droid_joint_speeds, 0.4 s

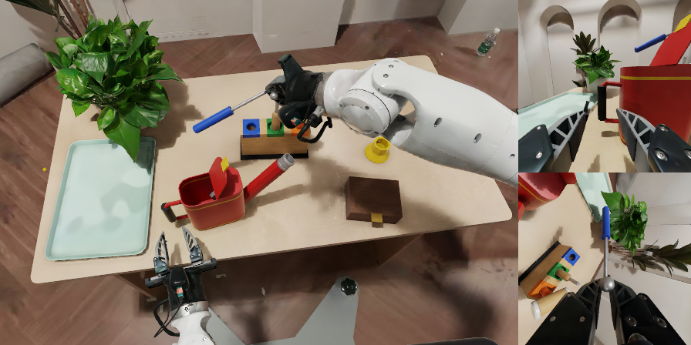R joints -7 -46 4 -99 -10 11 36, 569 -7 295, 61 53 -59, 39 45 80, 7. L joints 127 -85 -82 -103 2 -25 22, 353 230 83, 98 21 0, 21 -98 0, 41. Camera 93 63 817, 48 -4 -88, -8 -100 0

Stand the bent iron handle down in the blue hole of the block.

[0.37, -0.47, -0.34, 0.17, -0.74, 0.03, 0.53, 1.00, 0.00, -0.01, -0.02, 0.00, -0.01, -0.03, -0.04, 0.50]
